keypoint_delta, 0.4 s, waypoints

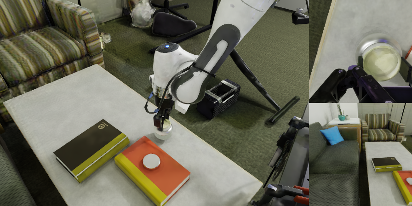R 37 677 648, 0 100 0, -44 0 -90, 58. Camera 756, 0 66 76, 100 0 0

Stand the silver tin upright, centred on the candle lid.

R488424456485500464520501538
